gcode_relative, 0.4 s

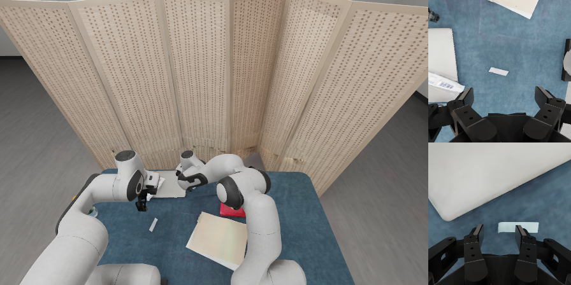R 568 75 33, -1 -1 -100, 88 -47 0, 45. L 326 250 306, -3 0 -100, -100 -1 3, 85. Camera -116 -64 1161, 70 -1 -72, -1 -100 0

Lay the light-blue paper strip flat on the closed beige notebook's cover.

T1 G91 G1 X0.0 Y0.1 Z0.0 A0.0 B0.0 C0.0 S44.6
